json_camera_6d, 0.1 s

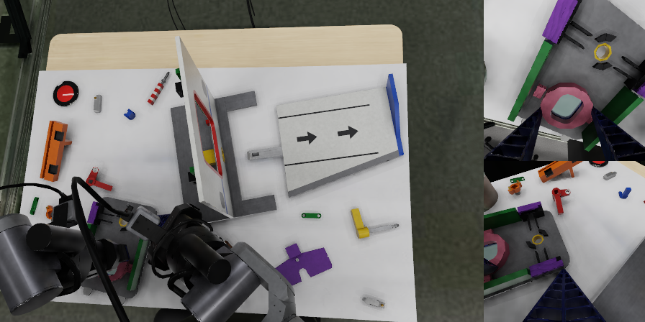R -162 112 848, -56 -24 79, 52 -85 11, 0. L -257 199 845, 12 20 97, 94 -34 -5, 68. Camera 856, -13 -21 -97
{"right": {"position": [-0.162, 0.112, 0.848], "rotation": [-0.644, -0.474, -0.600, 0.521, -0.846, 0.109], "gripper": 0.000}, "left": {"position": [-0.257, 0.199, 0.845], "rotation": [-0.323, -0.919, 0.227, 0.938, -0.342, -0.050], "gripper": 0.068}}

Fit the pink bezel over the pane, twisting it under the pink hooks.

{"right": {"position": [-0.164, 0.111, 0.847], "rotation": [-0.642, -0.474, -0.603, 0.522, -0.846, 0.109], "gripper": 0.000}, "left": {"position": [-0.256, 0.201, 0.845], "rotation": [-0.323, -0.919, 0.227, 0.938, -0.342, -0.050], "gripper": 0.083}}
